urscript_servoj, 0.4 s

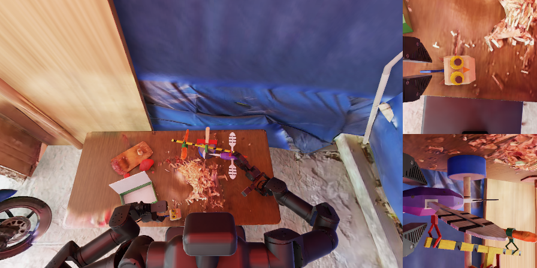R joints -24 -63 66 -91 38 -6 -36, 493 -174 118, 76 65 1, 0 -2 100, 61. L joints 55 67 21 -160 -9 58 -61, 176 233 73, 3 -26 -97, -99 -11 0, 20. Camera 64 8 1268, 45 1 -90, -1 -100 -1
servoj([-0.4238, -1.0943, 1.1575, -1.5958, 0.6588, -0.1088, -0.6260]) # right
rq_move(111) # right
servoj([0.9595, 1.1682, 0.3578, -2.7946, -0.1655, 1.0150, -1.0719]) # left
rq_move(207) # left

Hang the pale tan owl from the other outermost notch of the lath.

rq_move(109) # right
servoj([0.8923, 1.1729, 0.2448, -2.7994, -0.1666, 1.0775, -1.0192]) # left
